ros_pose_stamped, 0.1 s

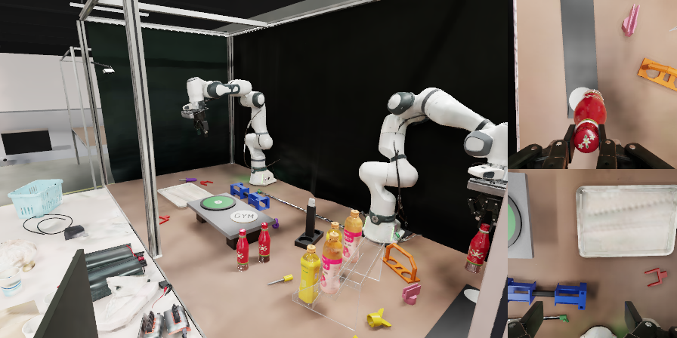R 502 -445 448, -15 -4 -99, 4 -100 3, 87. L 108 959 286, 7 -2 -100, 3 -100 2, 27. Camera 1284 1222 755, -56 -78 -28, -82 58 0
right_pose: {position: {x: 0.5016, y: -0.4454, z: 0.4482}, orientation: {x: 0.997, y: 0.021, z: -0.077, w: 0.018}}
right_gripper: {position: 0.0874}
left_pose: {position: {x: 0.1080, y: 0.9593, z: 0.2858}, orientation: {x: 0.999, y: 0.016, z: 0.034, w: 0.012}}
left_gripper: {position: 0.0273}

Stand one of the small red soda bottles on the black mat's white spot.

left_pose: {position: {x: 0.0982, y: 0.9811, z: 0.2511}, orientation: {x: 1.000, y: 0.016, z: 0.000, w: -0.003}}
left_gripper: {position: 0.0000}
